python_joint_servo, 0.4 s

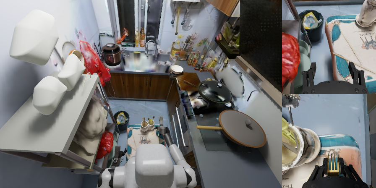R joints 19 15 -24 -72 46 48 -30, 527 -201 83, 52 -2 -85, -4 -100 0, 25. L joints 60 12 -1 -128 -9 13 -2, 256 218 185, 80 -12 -58, -13 -99 2, 72. Camera -45 64 1351, 66 -4 -75, -2 -100 3
right.servo_j([0.325, 0.261, -0.427, -1.255, 0.803, 0.837, -0.523])
right.gripper.move(0.025)
left.servo_j([1.045, 0.210, -0.019, -2.236, -0.150, 0.221, -0.029])
left.gripper.move(0.072)

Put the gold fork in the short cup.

right.servo_j([0.069, 0.367, -0.410, -1.643, 0.689, 0.480, -0.511])
right.gripper.move(0.000)
